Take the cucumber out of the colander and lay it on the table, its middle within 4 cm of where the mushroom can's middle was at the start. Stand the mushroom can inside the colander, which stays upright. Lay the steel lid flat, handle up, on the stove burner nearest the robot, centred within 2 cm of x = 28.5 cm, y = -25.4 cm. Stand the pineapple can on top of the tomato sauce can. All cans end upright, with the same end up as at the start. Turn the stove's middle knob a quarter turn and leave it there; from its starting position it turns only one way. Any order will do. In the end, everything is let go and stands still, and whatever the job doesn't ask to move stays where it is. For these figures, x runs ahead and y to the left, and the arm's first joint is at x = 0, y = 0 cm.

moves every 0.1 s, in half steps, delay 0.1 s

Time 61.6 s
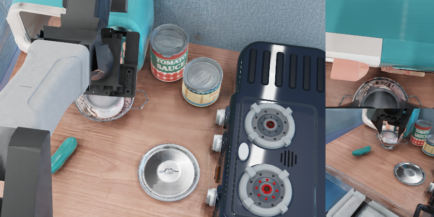C562 R478691362506587550600498491073

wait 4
R499476502507500498500
R502452501513500499500
R488442476515510501500
R473434452516518504500
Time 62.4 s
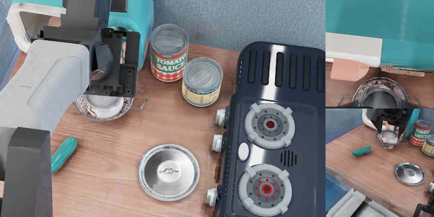C562 R478690362506586550600498491073

R472444445513520505500
R466474425502526507500
R467504413494530511500
R463520399488534510500
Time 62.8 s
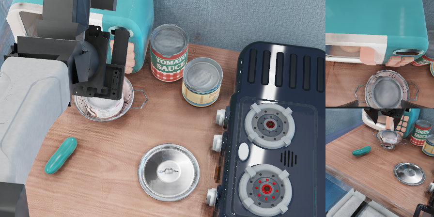C562 R473681357508582557599501484073

R461518393489534511500
R463508399495534509500
R466506402497532507500
R466508402499530508464
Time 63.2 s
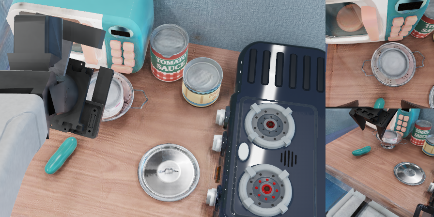C562 R465684343510585552596505472073

R468512403502530507464
R472514410502526507478
R478514421502522505500
R484512434502520505507
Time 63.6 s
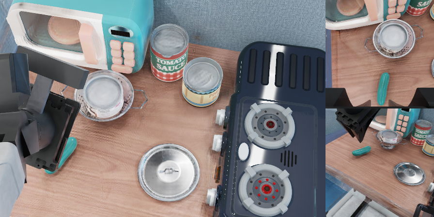C562 R459684331511584552593510464035

R495512451501516503500
R505510476501516503500
R511510498502514501500
R512508507503512499500
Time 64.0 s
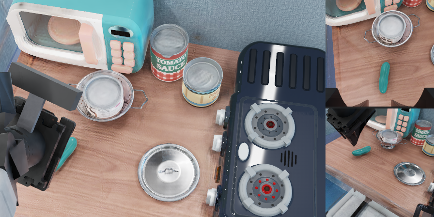C562 R456684326512584553591513460038

R512508513503510499500
R513506518503510499500
R511498523506510500500
R513492528509510499500
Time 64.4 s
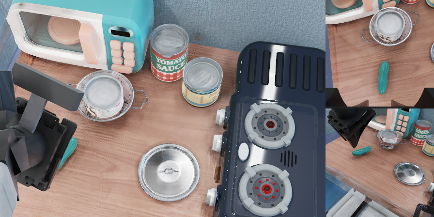C562 R456686326513585551590511458038

R513486535513512500500
R511484532513510500500
R512486526511510500500
R512488519511508500500
